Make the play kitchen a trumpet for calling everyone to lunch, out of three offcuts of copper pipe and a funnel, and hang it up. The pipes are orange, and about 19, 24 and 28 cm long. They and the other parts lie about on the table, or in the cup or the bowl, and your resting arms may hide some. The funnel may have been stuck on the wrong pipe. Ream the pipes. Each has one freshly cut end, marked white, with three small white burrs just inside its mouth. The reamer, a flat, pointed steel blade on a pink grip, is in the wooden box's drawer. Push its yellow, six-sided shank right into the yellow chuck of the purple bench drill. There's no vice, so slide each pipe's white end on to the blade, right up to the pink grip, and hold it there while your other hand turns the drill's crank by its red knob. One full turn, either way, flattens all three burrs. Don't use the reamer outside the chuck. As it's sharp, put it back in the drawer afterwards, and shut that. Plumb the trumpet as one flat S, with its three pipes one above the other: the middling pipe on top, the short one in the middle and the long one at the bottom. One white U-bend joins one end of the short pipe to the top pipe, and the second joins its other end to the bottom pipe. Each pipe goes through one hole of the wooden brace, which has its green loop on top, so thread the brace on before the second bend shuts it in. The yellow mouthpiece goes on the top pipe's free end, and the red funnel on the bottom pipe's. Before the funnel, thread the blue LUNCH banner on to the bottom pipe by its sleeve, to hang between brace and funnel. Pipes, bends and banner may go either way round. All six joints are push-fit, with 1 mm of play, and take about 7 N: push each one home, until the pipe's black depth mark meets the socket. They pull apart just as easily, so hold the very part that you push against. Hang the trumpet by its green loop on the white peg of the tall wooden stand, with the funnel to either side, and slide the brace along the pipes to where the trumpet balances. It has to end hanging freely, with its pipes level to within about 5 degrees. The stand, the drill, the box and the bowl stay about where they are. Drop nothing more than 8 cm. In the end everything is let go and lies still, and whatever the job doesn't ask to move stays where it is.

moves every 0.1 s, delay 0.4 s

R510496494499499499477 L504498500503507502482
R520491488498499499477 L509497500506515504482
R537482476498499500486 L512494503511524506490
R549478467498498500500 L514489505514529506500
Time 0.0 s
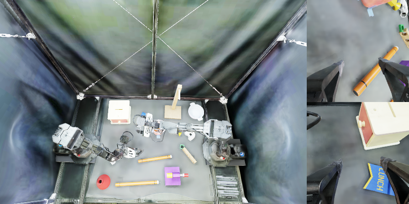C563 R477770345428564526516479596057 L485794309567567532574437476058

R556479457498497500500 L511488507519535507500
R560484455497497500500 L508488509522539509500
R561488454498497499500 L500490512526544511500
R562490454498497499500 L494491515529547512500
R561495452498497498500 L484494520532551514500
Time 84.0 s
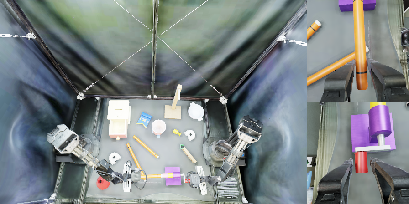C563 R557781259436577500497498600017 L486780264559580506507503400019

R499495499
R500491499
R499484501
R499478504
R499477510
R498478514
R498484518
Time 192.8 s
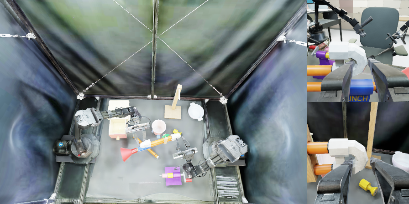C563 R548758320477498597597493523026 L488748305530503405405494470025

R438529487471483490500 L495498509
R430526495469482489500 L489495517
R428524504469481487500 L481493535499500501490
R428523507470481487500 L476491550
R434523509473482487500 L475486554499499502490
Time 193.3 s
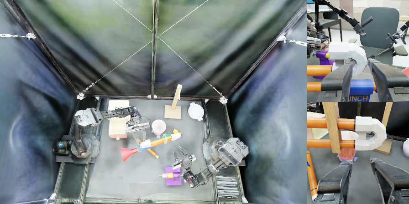C563 R536767307463524590591490540026 L488748305529503404405494471025

R439524508475484487500 L477482551498499503490
R454526504479487489500 L480483523498499502490
R465526501483490491500 L480487498498500502490
R480522498489495495500 L484497486
R490518496494498499500 L487506485
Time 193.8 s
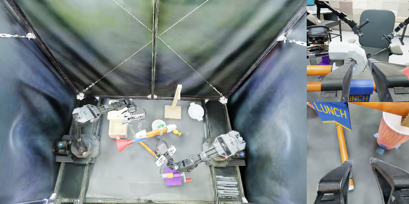C563 R506780311453566559573491568026 L479741322530501405405493470025

R495508495497499502500 L492509490
R497502496 L496507495
R498497496 L498504498
R499498497 L498504498
R500498498 L498503498
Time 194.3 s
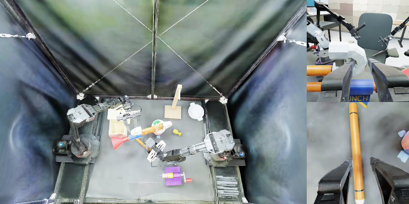C563 R498790312456578545567495574026 L474739321530501405405491470025

R499498498 L498503498
R500498498 L499503499
R500498499
R500498499
hold
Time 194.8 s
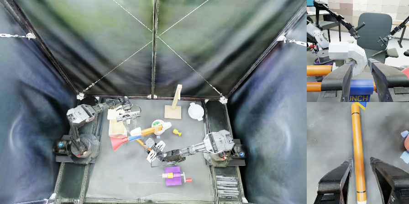C563 R497790312455577545567496575026 L473740320530501405405491470025

hold
R500498499
hold
hold
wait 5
R500510500500499500516
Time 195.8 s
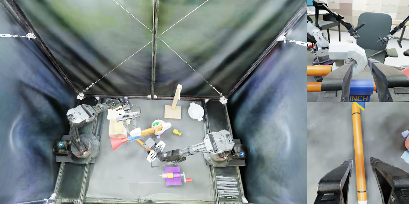C563 R497790312455577544567497574026 L473740320530501405405491470025

R500520500500498500516
R500530500500497500509
R501537501
R501533503
R502528503
R502519503
R502513503
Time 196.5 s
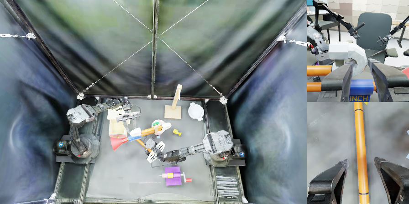C563 R497796311452577543565499576041 L473740320530501405405491470025

R502509503
R502508503
R503508503
R503508503
R502506503
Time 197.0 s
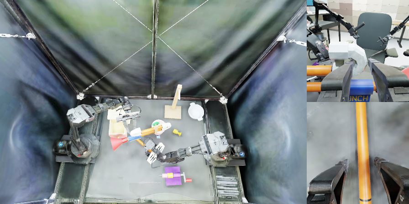C563 R496801311451576542564499577041 L473740320530501405405491470025

R501504503
R501502502
R500500501
hold
hold
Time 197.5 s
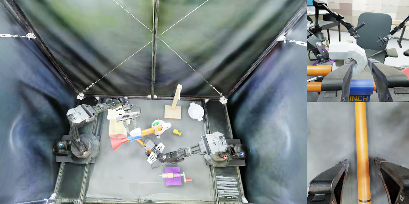C563 R497803311452577543564497577041 L473740320530501405405491470025

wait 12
R500499500500500500460
R499499500500500501460
R499499501500500501472
R499499500500500501484
R501500500500500500484
R501500500500500500484
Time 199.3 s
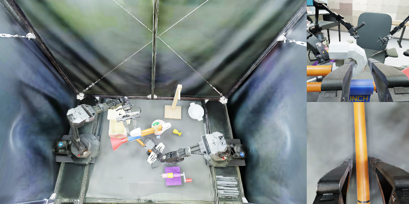C563 R497803311453577543565497576017 L473740320530501405405491470025

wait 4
R501488501
R500475499
R512465488500486501490
R524462476499472501490
R535464462499463501490
R541466455499460501490
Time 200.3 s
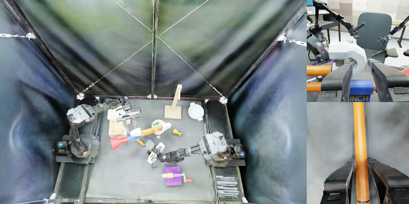C563 R498801312453577543564496577016 L473740320530501405405491470025

R537470459499466501490
R530471467498473501490
R523473478497479500490
R520475484496483500490
R518473490496486500490
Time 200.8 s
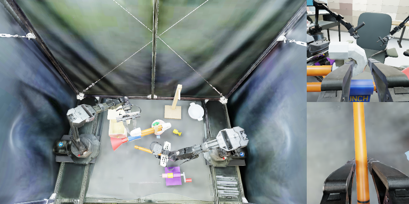C563 R513785297438577514514494599016 L473740320530501405405491470025

R519473495496488500490
R523467504496487500490
R527461511496487499490
R531456525495492499490
R533453533495496500490
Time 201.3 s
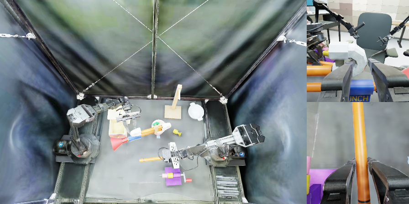C563 R521774292436577497486492599016 L473740320530501405405491470025

R532454542496499501490
R531455547497500501490
R530460552497501501490
R529463555497501501490
R528466558497501501490
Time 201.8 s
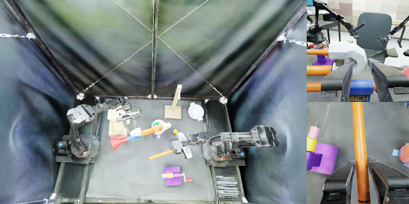C563 R537756304439578486471494595016 L473740320530501405405491470025

R527468560497501502490
R521473559497501502490
R515476558497501502490
R494483538
R476488521
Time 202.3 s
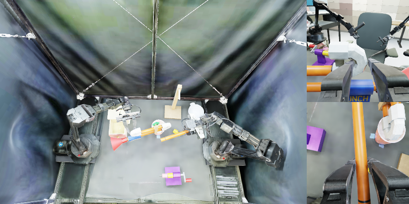C563 R553742329439578487471493595016 L473740320530501405405491470025

R468492505499498502490
R470495498
R479496498
R487497500
R491497502
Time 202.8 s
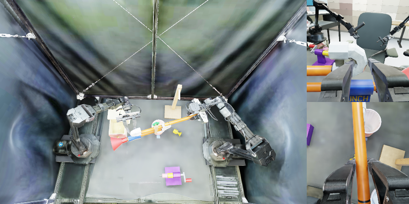C563 R553736345439578487473495596016 L473740320530501405405491470025

R492497502
R493497502
R493497502
R494497501
R496498500
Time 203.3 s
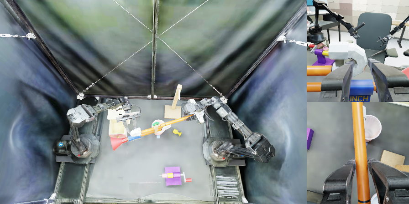C563 R549736344439578487472495596016 L473740320530501405405491470025

R498499499
hold
hold
hold
R499501500
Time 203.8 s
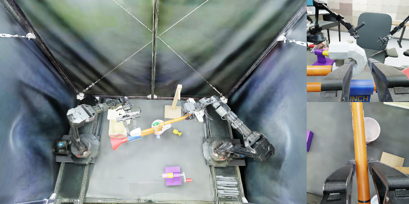C563 R548736344438577486472495596016 L473740320530501405405491470025

R498503500500499501490
R498505501500499502490
R499506501
R499509501499501501490
R500511500
R501511500498500501490
R501511500
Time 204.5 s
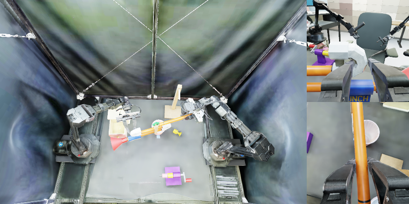C563 R547736345436576486472493596016 L473740320530501405405491470025

R499508500
R498507500
R497506498
R497505497
R497504497
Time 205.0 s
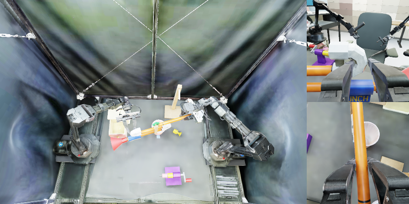C563 R545738345435574486472493596016 L473740320530501405405491470025

R498504498
R499503498
R500503498
R500503498
R501503498
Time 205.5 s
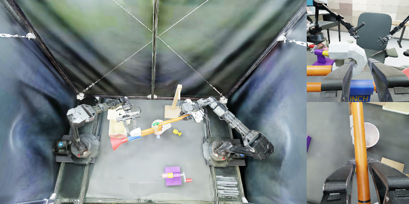C563 R544738345435574486472494596016 L473740320530500405405491470025

R501503498
R501503498
R501502498
R500502498
R501502499
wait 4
R494499499
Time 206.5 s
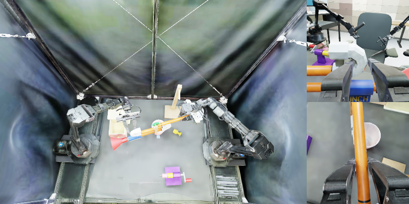C563 R544739344435575485472495596016 L473740320530501405405491470025

R487499496
R481499495
R479497495
R478495496
R478494495
R478494495
R478494495
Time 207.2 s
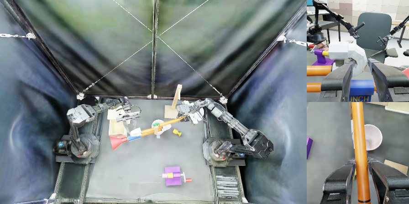C563 R539740342436575484472496596016 L473740320530501405405491470025

R478494496
R478494496
R478494496
R478493495
R479493497502501501490
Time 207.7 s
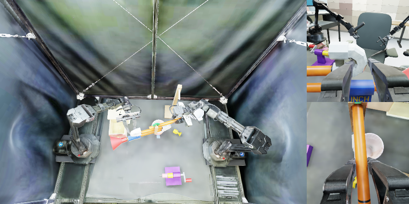C563 R530740339436575484472497596016 L473740320530501405405491470025

R479493496
R484493498
R489493499
R493493501
R495493502
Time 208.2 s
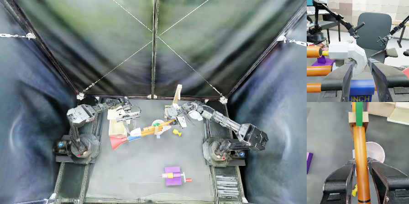C563 R523740337436576485473497596016 L473740320530501405405491470025

R496493501
R496494501
R496493501
R496494502
R497494502
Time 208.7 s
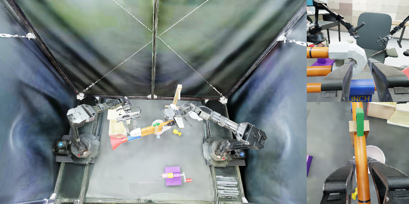C563 R521740336436576485473496596016 L473740320530501405405491470025

R498497501
R499498500
hold
hold
hold
hold
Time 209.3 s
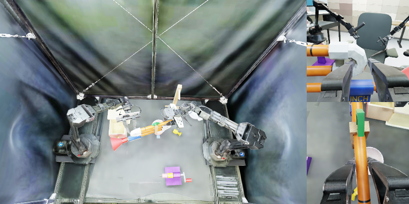C563 R520738337436575485473495596016 L473740320530500405405491470025

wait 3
R498499499
R496499499
R495498498
R494501498
R491499497
R490499497
R489500497
R489500497
R489501496
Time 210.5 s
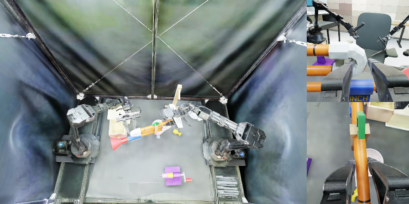C563 R518738336436575486473495596016 L473740320530500404405491471025

R487500496
R486500496
R488500496
R495500498
R500498499 L503499500
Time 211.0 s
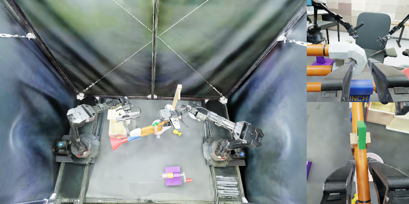C563 R514738334436575486473495596016 L473740320529501404405491471025

R500498498 L503498499
R500498498 L503498499
R500498498 L503498499
R500499498 L503498499
R500499498 L503498499
R499498497 L503499499
R500499498 L503499499
L503499499
R500498498 L503498499
R499498498499500501520 L503498499
R500499498499500501520 L503498499
R500499498499500501516 L502499499
hold
R502501500
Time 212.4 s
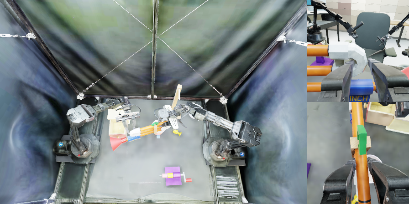C563 R512738335436576486473495596019 L472740320529501404405490471025

R502501500
R502502500
R511492502
R520481505
R537470514501504498500
R549461522502508497500
R561478529502514495500
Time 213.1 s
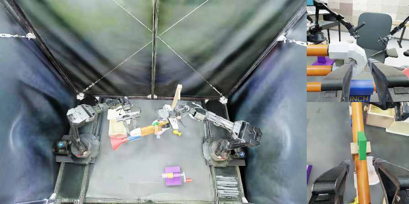C563 R514736333436575484472496596035 L473740320530500405405490470025

R567498532502519493500
R563530531501523489500 L498497492
R557551527499525488500 L495495483
R541568521498526487500 L491502472
R530577516498527487500 L489511466
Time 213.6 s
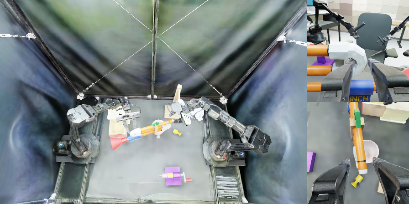C563 R538728343439579497489494599035 L473740320530500405405490470025

R514582508498526487500 L489519469
R503584499497525487500 L489520474
R492580492496522488500 L491518483
R487577489497519488500 L494516489
R486566489498511491500 L496510495
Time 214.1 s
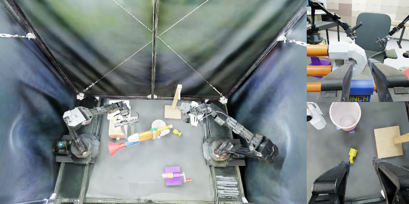C563 R553753350455588515526497596035 L469743309530500404405491471025

R488557489500504495500 L498506498
R494544495500501497500 L499503499
R499534499 L500503500
R502521501 L500502500
R503513500 L500502500
